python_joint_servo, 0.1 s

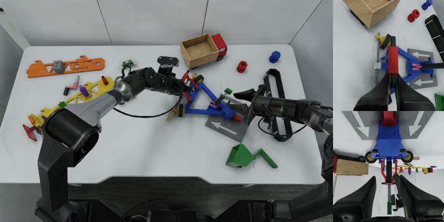R joints -14 103 -46 78 55 44, 355 -216 124, 41 73 -55, -87 49 -1, 38. L joints -32 121 -88 -39 30 18, 413 -44 109, 29 -56 -78, -43 -80 42, 8. Camera 2 -3 847, 40 2 -92, 1 -100 -2
right.servo_j([-0.244, 1.806, -0.805, 1.356, 0.957, 0.774])
right.gripper.move(0.038)
left.servo_j([-0.555, 2.120, -1.529, -0.676, 0.529, 0.306])
left.gripper.move(0.008)

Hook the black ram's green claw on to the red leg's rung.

right.servo_j([-0.239, 1.813, -0.812, 1.357, 0.975, 0.771])
left.gripper.move(0.000)
